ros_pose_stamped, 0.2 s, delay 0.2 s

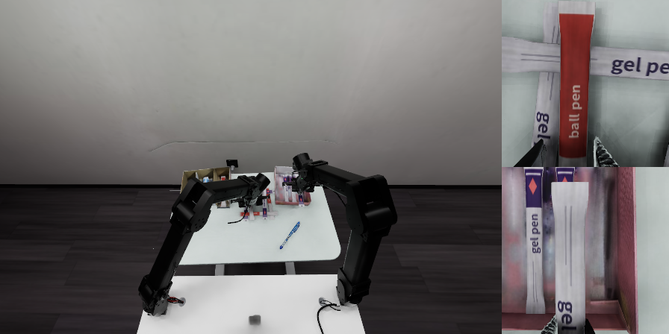R 406 -227 99, 32 -3 -95, -8 -100 0, 17. L 392 2 22, 32 5 -95, 9 -100 -2, 33. Camera -87 -9 863, 64 0 -77, -4 -100 -3
right_pose: {position: {x: 0.4064, y: -0.2268, z: 0.0985}, orientation: {x: 0.986, y: -0.039, z: 0.162, w: 0.009}}
right_gripper: {position: 0.0170}
left_pose: {position: {x: 0.3918, y: 0.0020, z: 0.0222}, orientation: {x: -0.985, y: -0.043, z: -0.163, w: 0.020}}
left_gripper: {position: 0.0325}

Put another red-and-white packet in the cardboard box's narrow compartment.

right_pose: {position: {x: 0.4334, y: -0.2237, z: 0.0984}, orientation: {x: 0.986, y: -0.038, z: 0.164, w: 0.008}}
right_gripper: {position: 0.0009}
left_pose: {position: {x: 0.3924, y: 0.0016, z: 0.0220}, orientation: {x: -0.985, y: -0.043, z: -0.165, w: 0.018}}
left_gripper: {position: 0.0073}
